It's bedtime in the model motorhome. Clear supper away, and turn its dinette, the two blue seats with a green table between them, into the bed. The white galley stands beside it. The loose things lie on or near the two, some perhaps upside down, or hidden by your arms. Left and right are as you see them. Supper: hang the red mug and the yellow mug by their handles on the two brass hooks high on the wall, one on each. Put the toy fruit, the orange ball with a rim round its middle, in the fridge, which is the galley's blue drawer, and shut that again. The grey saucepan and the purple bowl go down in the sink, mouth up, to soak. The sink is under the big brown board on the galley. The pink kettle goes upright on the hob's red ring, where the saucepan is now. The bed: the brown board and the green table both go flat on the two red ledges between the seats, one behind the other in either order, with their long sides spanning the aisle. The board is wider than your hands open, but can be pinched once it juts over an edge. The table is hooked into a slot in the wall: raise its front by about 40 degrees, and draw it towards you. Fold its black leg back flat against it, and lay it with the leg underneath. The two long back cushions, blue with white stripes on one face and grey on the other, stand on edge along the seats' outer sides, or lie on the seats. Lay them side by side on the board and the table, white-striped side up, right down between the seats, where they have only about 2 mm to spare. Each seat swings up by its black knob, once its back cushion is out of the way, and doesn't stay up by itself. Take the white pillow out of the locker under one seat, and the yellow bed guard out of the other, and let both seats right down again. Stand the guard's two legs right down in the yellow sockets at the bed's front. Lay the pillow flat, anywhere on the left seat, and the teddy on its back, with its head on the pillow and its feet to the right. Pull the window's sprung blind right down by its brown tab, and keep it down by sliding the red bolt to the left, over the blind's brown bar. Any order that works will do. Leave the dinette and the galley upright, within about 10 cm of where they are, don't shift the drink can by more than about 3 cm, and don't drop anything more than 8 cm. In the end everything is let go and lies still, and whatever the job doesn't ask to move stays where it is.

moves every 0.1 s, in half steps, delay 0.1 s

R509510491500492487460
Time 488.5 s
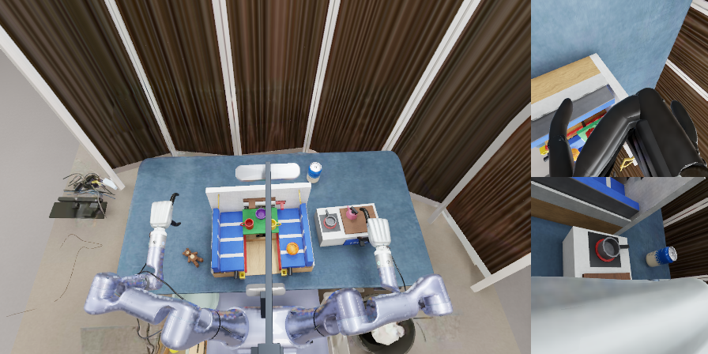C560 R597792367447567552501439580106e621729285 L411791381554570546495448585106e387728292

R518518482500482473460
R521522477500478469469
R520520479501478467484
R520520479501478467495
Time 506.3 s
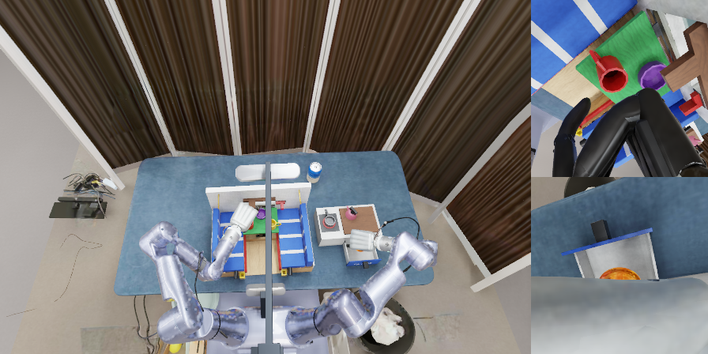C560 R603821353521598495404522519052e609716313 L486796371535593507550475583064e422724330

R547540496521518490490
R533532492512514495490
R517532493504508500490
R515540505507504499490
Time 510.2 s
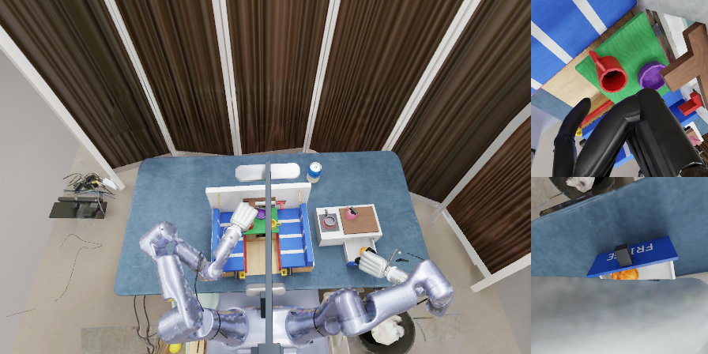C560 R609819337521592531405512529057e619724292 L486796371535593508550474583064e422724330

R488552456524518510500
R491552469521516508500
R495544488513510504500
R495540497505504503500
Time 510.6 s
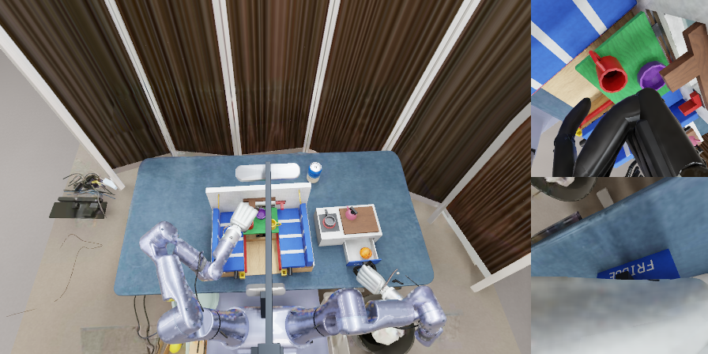C560 R608829329521587544408502540057e619741279 L486796371535593508550474583064e422724330

R498526508
R497520505
R497510532
R495504560
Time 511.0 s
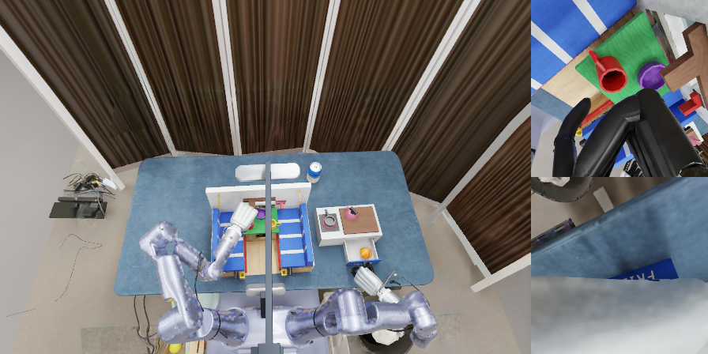C560 R608834331521587545409501541057e617748278 L486796371535593508550474583064e422724330

R495500558
R496500556
R494500566
R495498558
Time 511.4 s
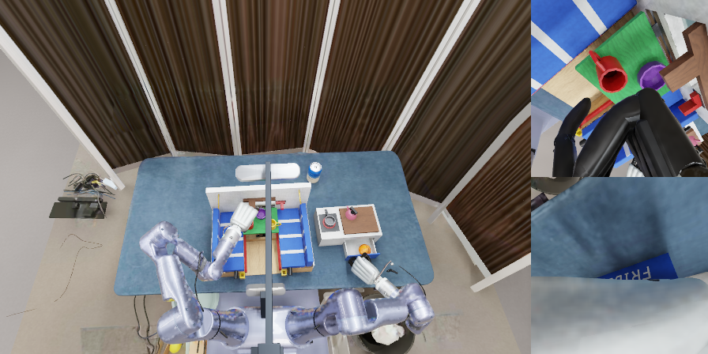C560 R606835343521587545409501541057e616748284 L486796371535593508550474583064e422724330

R496498556
R496500561
R496498547
R496500530
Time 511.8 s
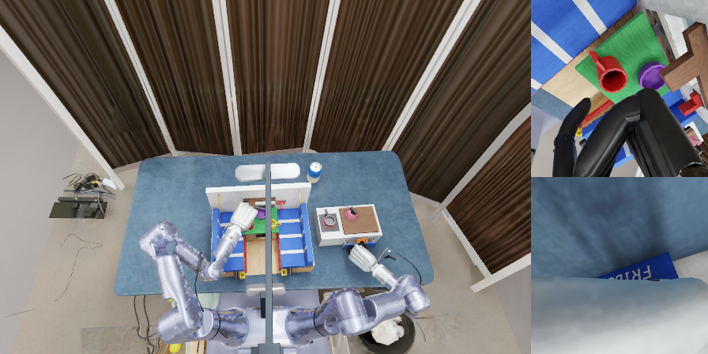C560 R606834354521587545409501541057e615748290 L486796371535593508550474583064e422724330

R495502527
R497494510
R500488487
R503468477
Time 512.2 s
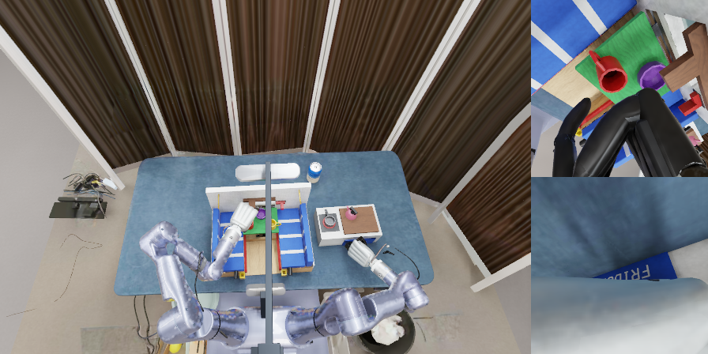C560 R605833357521586546409500541057e615747292 L486796371535593508550474583063e422724330

R505452478
R505468489
R503492495
R500502496
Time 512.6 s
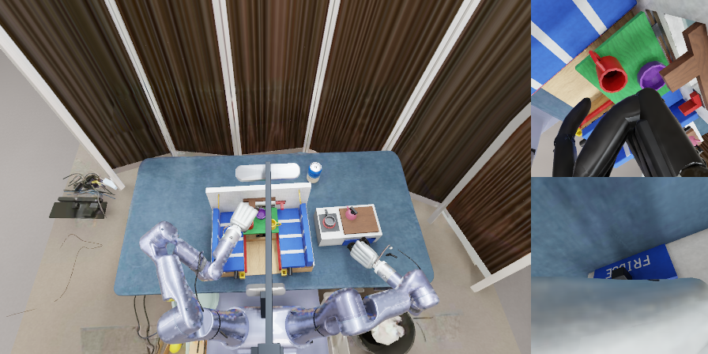C560 R605826355521586546409500541057e618740291 L486796371535593508550474583063e422724330

R502502496
R502502496
R502502496
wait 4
L529506501
L558512500500498500500
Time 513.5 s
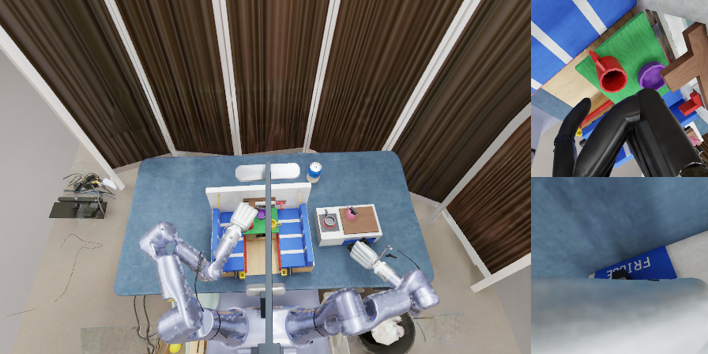C560 R605827354521586546409500541058e618740291 L487797372534594508550475583063e424725330

L577514498
L576518500499498497500
L573522501
L566524497498498499500
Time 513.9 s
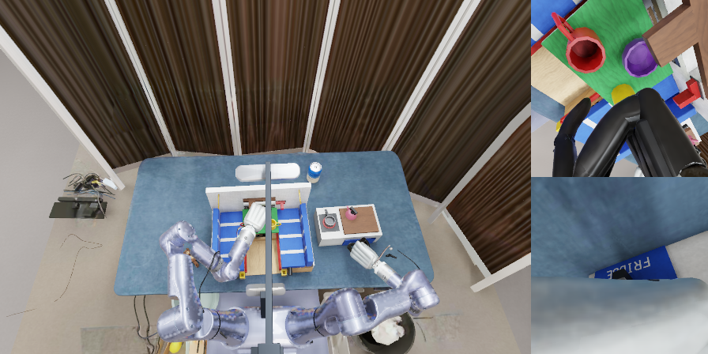C560 R605827354521586546409500541058e618740291 L500800372535593509549474583063e435731333

L541536498
L520542501
L507540499
L504522497500500500460
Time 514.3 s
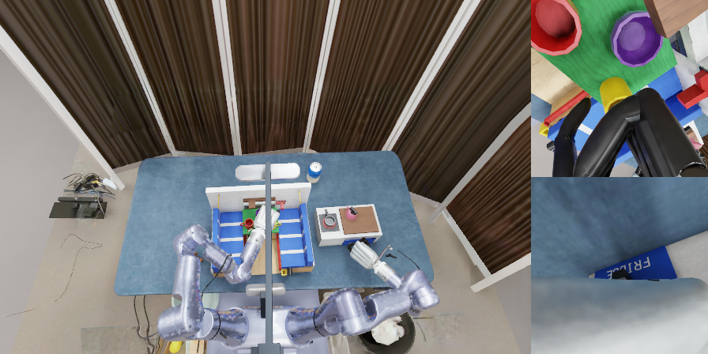C560 R605827354521586546409500541058e618740291 L508806373535593509548474584063e443738333

L502508496500500500460
L500502500500500500469
L500500500500500500469
L498500499500500500469
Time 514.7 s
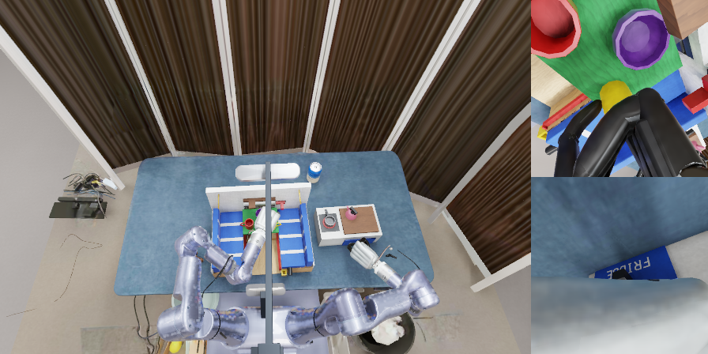C560 R605827354521586546409500541058e618740291 L508808373535593509548474584037e444739333

L498472499
L500442500
L503452504
L502482501
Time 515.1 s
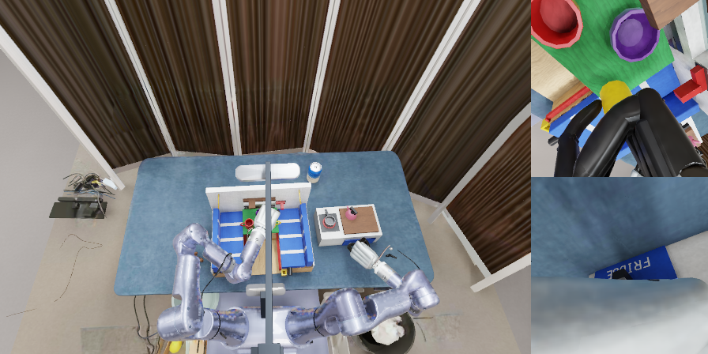C560 R605827354521586546409500541058e618740291 L508802373535593509548474584037e443736333

hold
hold
hold
R498472508500498500500 L486486488505500489490
R495442515499496497500 L471474478510502480490
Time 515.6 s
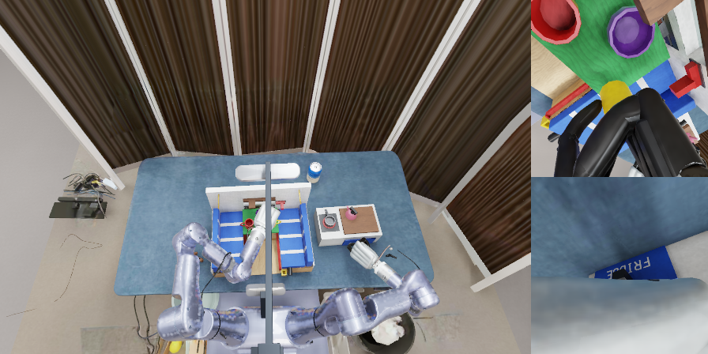C560 R605826354521587545409500541058e618738291 L508800372537593509548473584037e442735333

R494434521502494496500 L462478477510500480490
R493436519502494496500 L462476477510500480490
R491434518500492496500 L462474474512500477490
R492436521502492496500 L461478476510500480490
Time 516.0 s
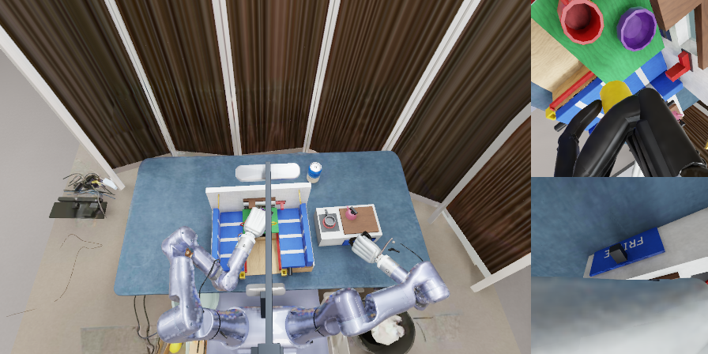C560 R604813357521586546408502538058e619725294 L502794367551584516543459580037e433739331

R493436519502494496500 L458478477508498479490
R491432518502494496500 L457470478509498478490
R493434519502494496500 L458474481508498479490
R487440536500490491500 L447466480509498473490
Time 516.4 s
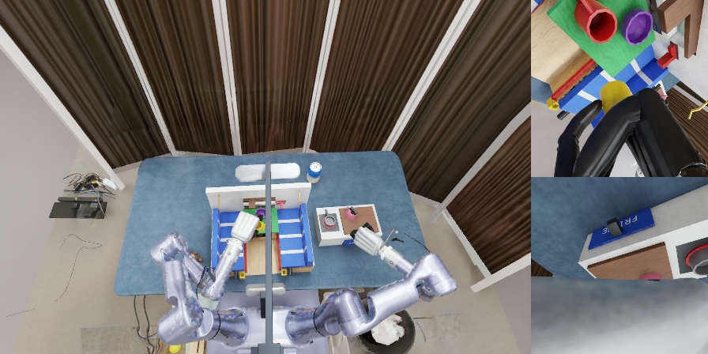C560 R603799361521585548406504535058e617712296 L494788363564574522535447577037e424743327

R480440553503488486500 L435458478509496469490
R478482561505490485500 L433462486507494472490e424508451
R482530554503494486500 L443468489505496473490e428506448
R484548546499496488500 L450474493505496478490
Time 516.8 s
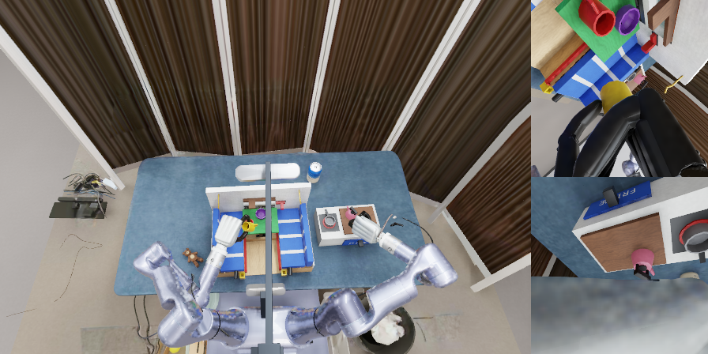C560 R600793370526582550405513529058e614705300 L483779359579556527520436575037e413744320

R478546545509496491500 L453482496504494479490
R471550544515496492500 L451486500504494475490
R473548531513498497500 L456492503504496479490e460508455
R487524516507500499500 L455502509501494476490e463512450
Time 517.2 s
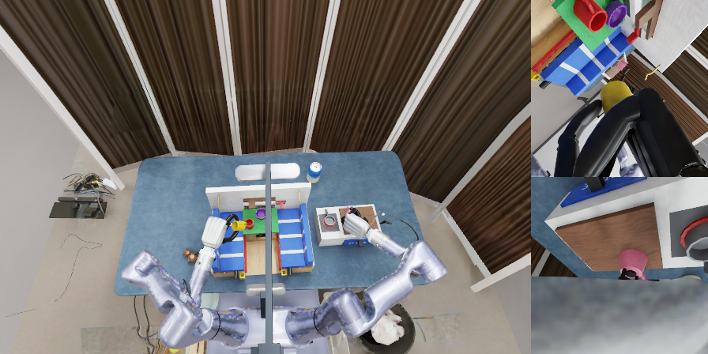C560 R596803379531577557405518527058e614714305 L474775358587540530506432573037e405745313

R496506504 L449508517500494469490
L447520525498494468490
L450528529498492468490
L456532529498492472490e499536466
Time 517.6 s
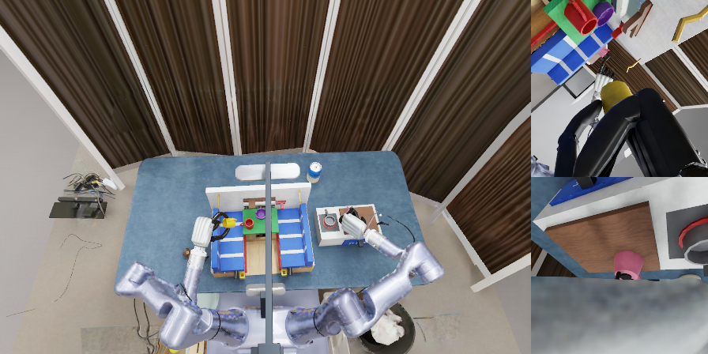C560 R595805380531575558406518528058e614717306 L464777362593518533487434574037e401749305

L465528525498494477490e502532470
L471524521498496481490
L485516512498498490490
L488514510497498492490
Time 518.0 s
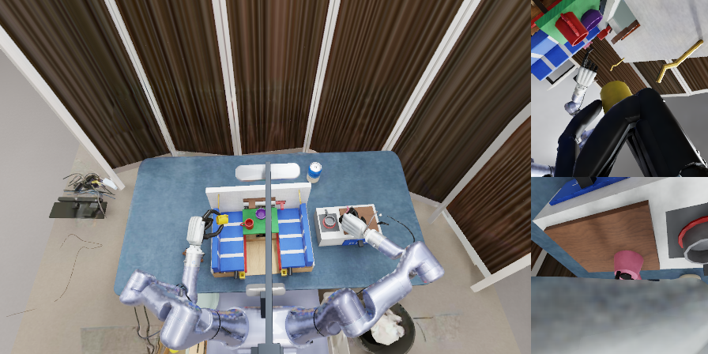C560 R595804380531575558406518528058e614717306 L457782366593503535474438574037e401755301

L487512509499498488490
L486514511498498490490
L488510510498498490490
L489510508499498493490
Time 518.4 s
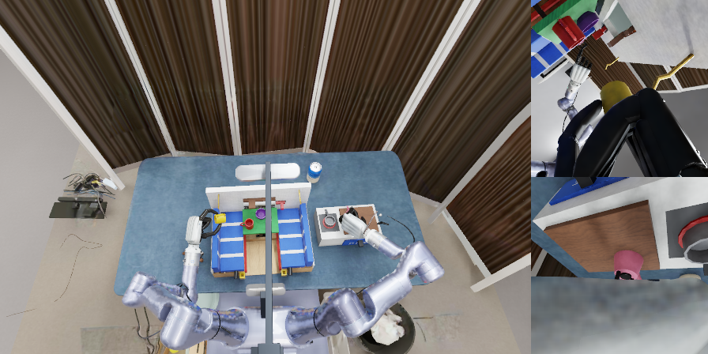C560 R595804380531575558406518528058e614717306 L455783368593496536468441575037e402757300

L490510506499498493490
L489510508499498493490
L492508507499498493490
L496506503
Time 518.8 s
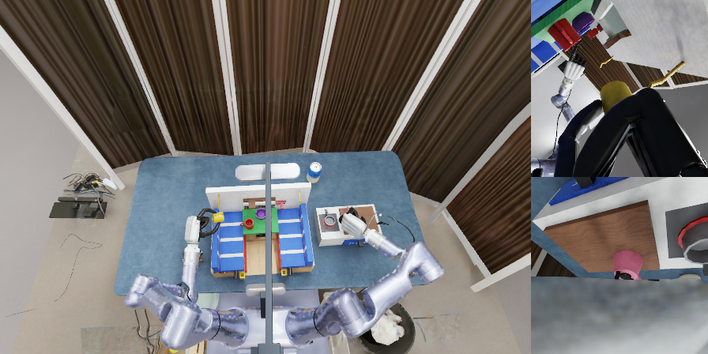C560 R595805380531575558406518528058e614717306 L453785370592491537464444574036e403759299

hold
hold
hold
L499502506
L498504513
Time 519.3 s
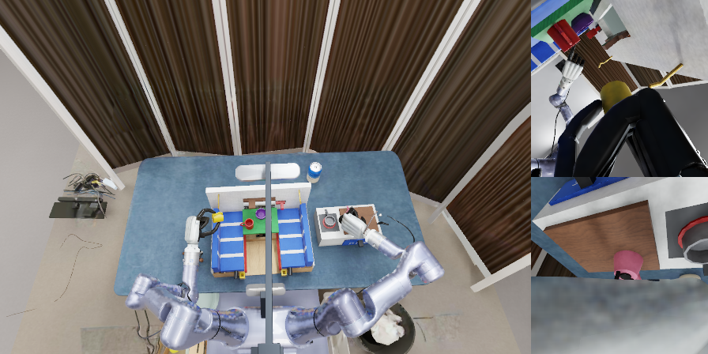C560 R595805380531575558406518528058e614717306 L452785370592490538463444574036e404759299

L499504515
L499502515
L499502515
L500502513
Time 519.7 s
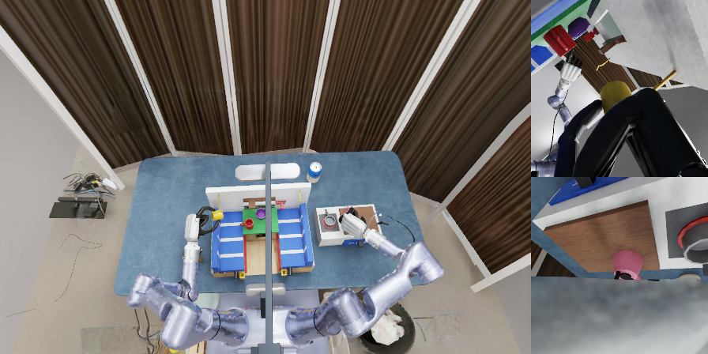C560 R595805380531575558406518528058e614717306 L452786373592490538463444574036e404759300

L503502513
L502502514
L502504514
L500504513
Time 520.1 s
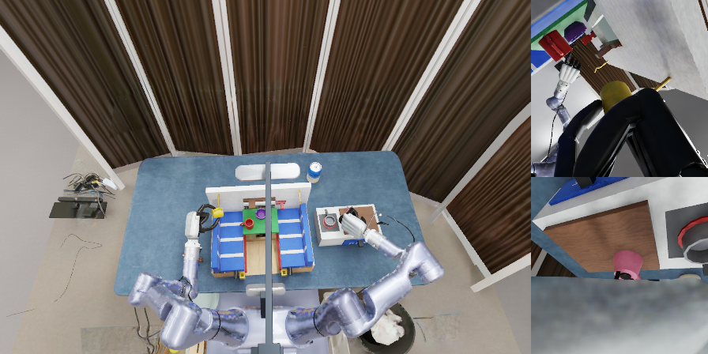C560 R595805380531575558406517528058e614717306 L452787376592490538463444574036e405760301

L502502510
L502502510
L501504512
L499504515
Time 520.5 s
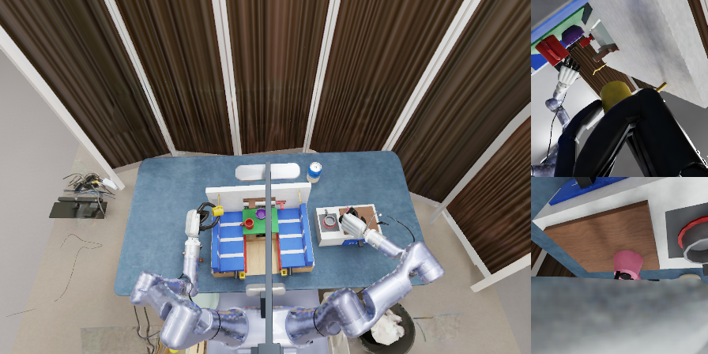C560 R595805380531575558406517528058e614717306 L451787378592490538463444574036e406760301

L501504516
L501504512
L502508505
L501512503
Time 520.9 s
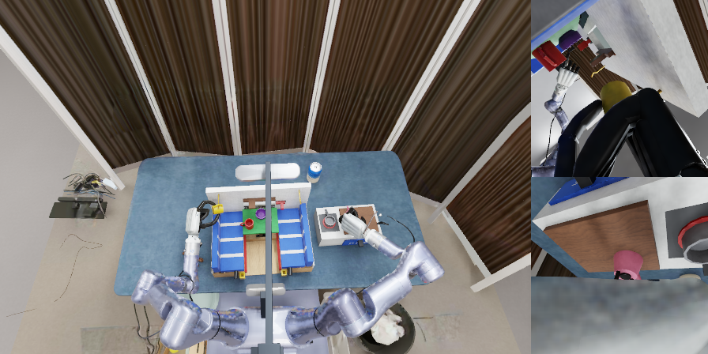C560 R595805380531575558406517528058e614717306 L451788380592490538463444574036e407761302

L502514501
L502514501
L502516501
L500500500
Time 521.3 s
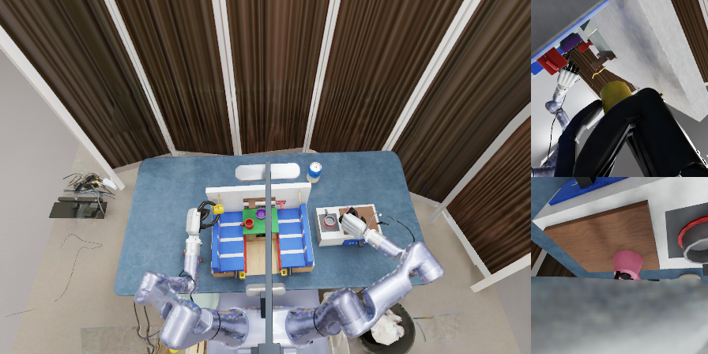C560 R595805380531575558406517528058e614717306 L451790380592489538463444574036e409762302

L500500500500500500490
hold
hold
hold
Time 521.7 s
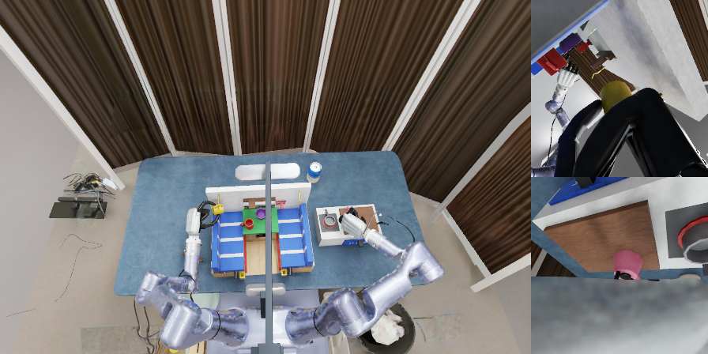C560 R595805380531575558406517528058e614718306 L451790381592488538463443573036e409763302

hold
R501516525500494500500
R503530551500488500500
R502528546501486498500
R501534525501492498500
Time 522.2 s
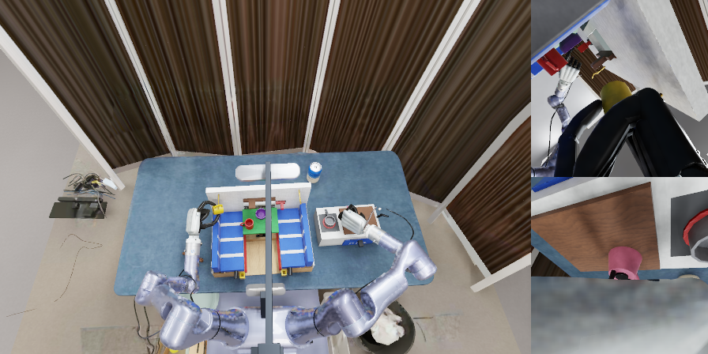C560 R596808387528576559404517523058e612724309 L451790380592488538463443573036e409763302

R504540515
R504534506
R504516500498500499460
R504506496498500499460
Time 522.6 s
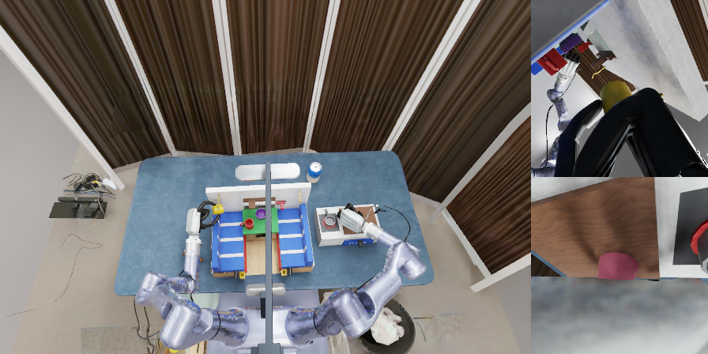C560 R596814390527575560404517521050e610733311 L451790380592488538463443573036e409763302

R504502497500500500464
R505500498500500500466
R504502497500500500466
R504502497498500499466
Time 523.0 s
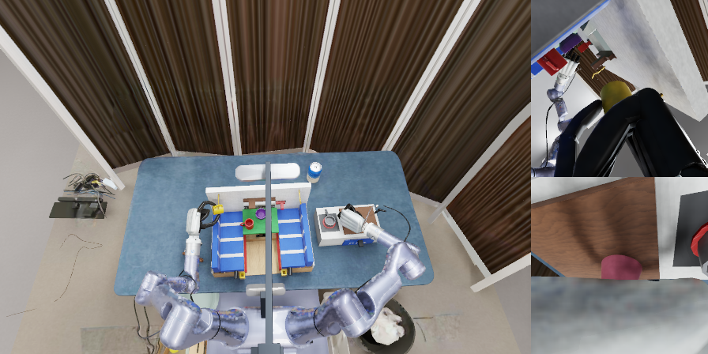C560 R596814390526575560404517521039e610733311 L451790380592488538463443573036e409763302

R503472499
R503440499
R504450506
R502482505
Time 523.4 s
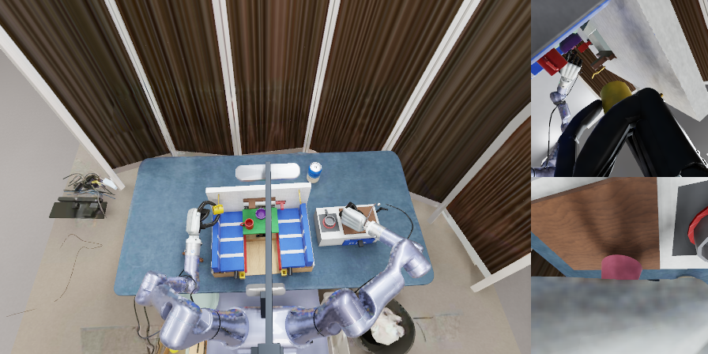C560 R596808390526576559404517521039e610727311 L451790380592488538463443573036e409763302

hold
hold
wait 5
R476484490507498499490 L500500500500500500524
R452470480513496500490 L500500500500500500524
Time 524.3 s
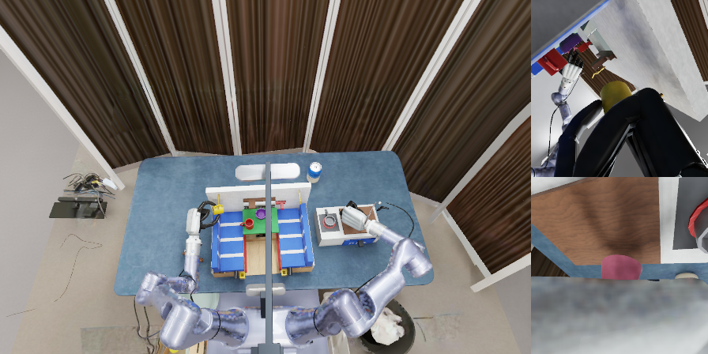C560 R595806390527575561404518520039e611725311 L451790380592488538463443573036e409763302

R443466476513498504490 L500500500500500500518
R471482486507500504490 L498496499502500501506
R471480486507500504490 L479498492
R457470478513498502490 L461500485
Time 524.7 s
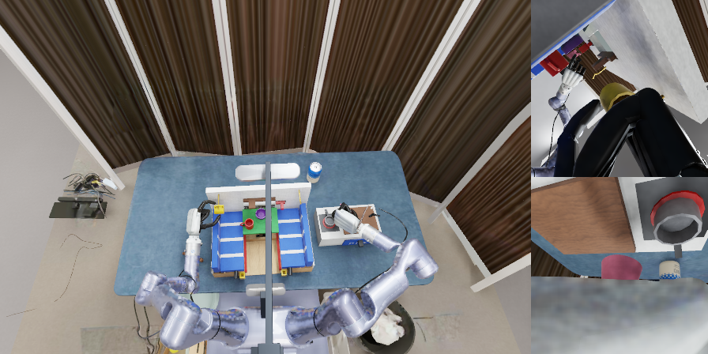C560 R586801386525569568403516519039e612720309 L451790380592489537463444574047e409763302

R444466474511496505490 L450502484
R470482485505498503490 L471500490
R469482487508500502490 L479474501500502509500
R454476479511498501490 L481450506499506515500
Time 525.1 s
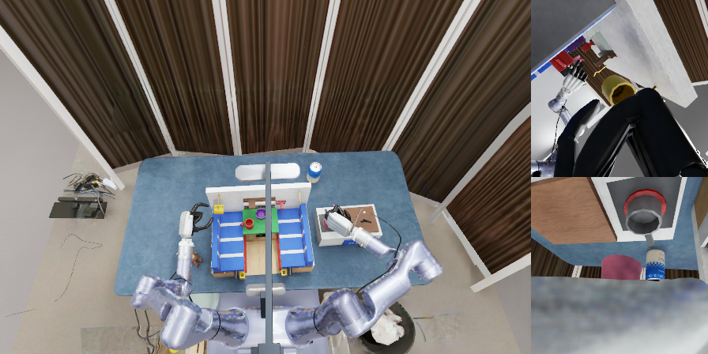C560 R577795383522564574402513517039e613717307 L444790378592490537464443574047e405760299

R442472473509498504490 L477436511502508519500
R470484485505500503490 L487460507501506512500
R467492481503500504490 L493456510500506513500
R452490476504500502490 L495442515497508519500
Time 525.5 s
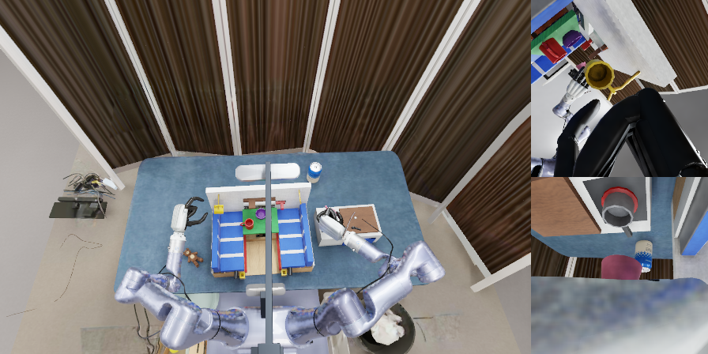C560 R567790379520559578402511516039e614716305 L440781379594500534473440575047e398748302

R437488469503500504490 L492422521498510521500
R464494482 L496452513500506513500
R462504478498504504490 L496462516496504513500
R449506472 L497458523488506519500
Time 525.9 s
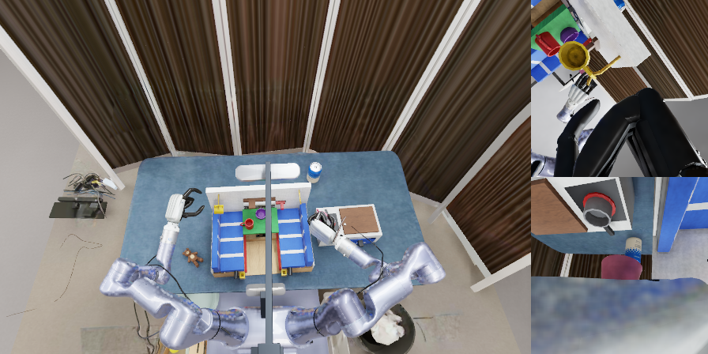C560 R558788374520556580402511517039e614717305 L439770382595512529484439578047e394732304

R431508463493504505490 L495442529491506522500
R463506479494504504490 L496464516496504513500
R466518478491504504490 L503474521496504513500
R455528473488508501490 L507476530495504520500
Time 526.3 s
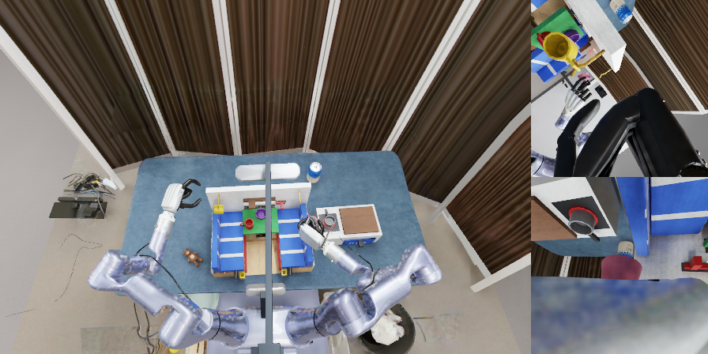C560 R548789369521557579402511518039e614722305 L438763387594525525494442581047e394717306

R438532462485508504490 L508462538498504521500
R445540466480510504490 L512462535504506522500
R452548467479512503490 L514462534512508526500
R458542472481510502490 L514466530512506521500
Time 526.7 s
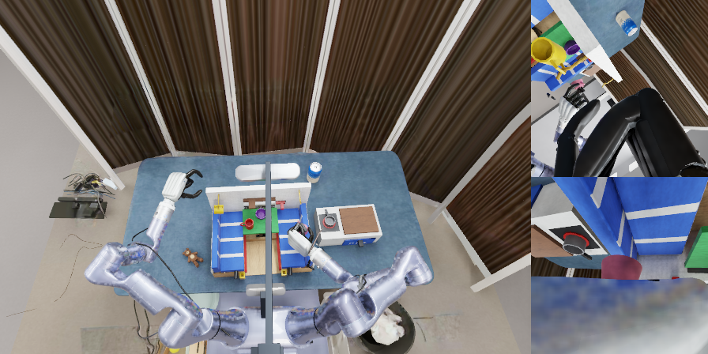C560 R537796363526564572404514523039e612733307 L440757394589540522506442581048e397707307

R460544473479510503490 L508480515506502510500
R457548474479512503490 L502492505
R470534480486508502490e473548509
R484534492490504502490
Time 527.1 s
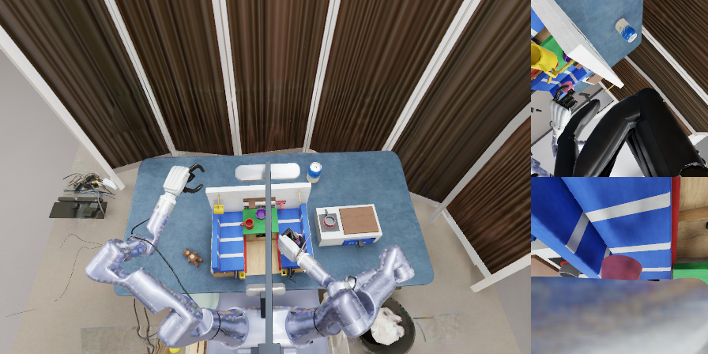C560 R530805358531573561405517528039e606744311 L441754397587545522511439579048e399704308

R493546501493506501490
R498548504496504500490
R502538505
R506528505
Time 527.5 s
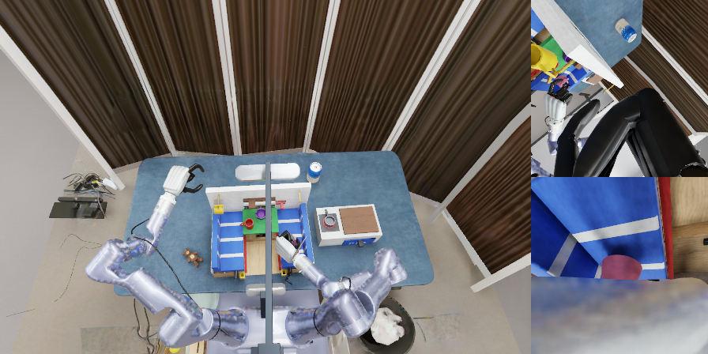C560 R528813359532575558406518530039e603750311 L441754397587545522511439579048e399704308

R501522503
R500512500499500502526
R499506497499500502526
R499502497498500499520
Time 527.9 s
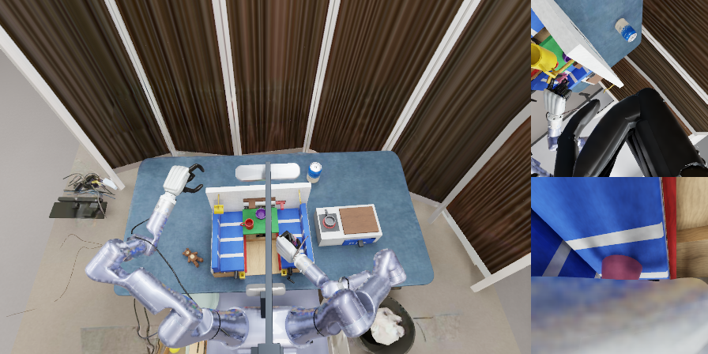C560 R529816360532575558406517530045e603751310 L441753397587545522511439579048e399704308

R499502497498500499506
hold
hold
hold
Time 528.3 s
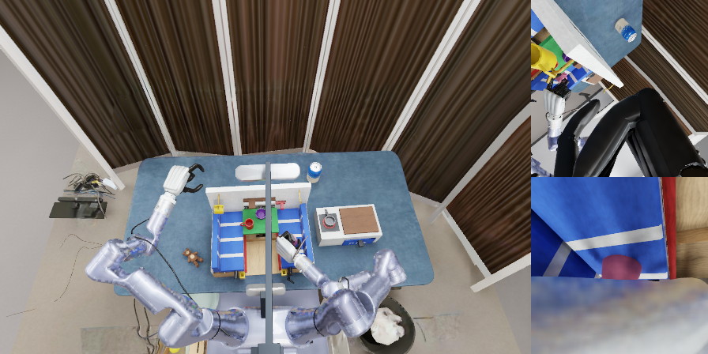C560 R529816359532575557406518529052e603751311 L441753397587545522511439579048e399704308

R498488495
R497478492
R496476494
R499486497
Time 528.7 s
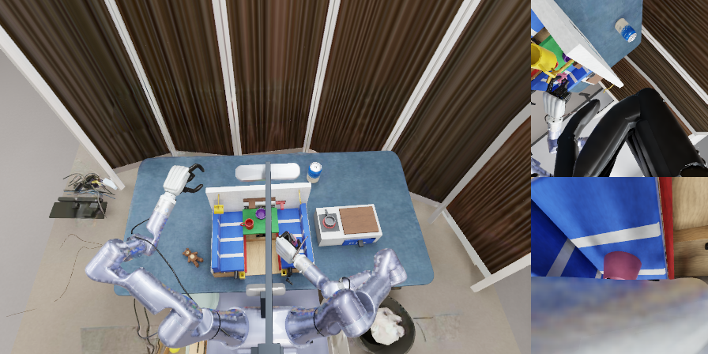C560 R528813358532575557406518529052e603750311 L441753397587545522511439579048e399704308

R499488497
R499486497
R497486496
R497486496
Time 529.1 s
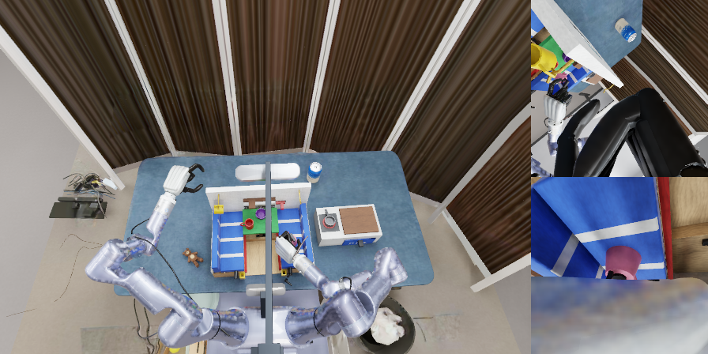C560 R528811357532575557406518529052e603749311 L441753397587545522511439579048e399704308

R497486496
R499486497
R500492500
hold
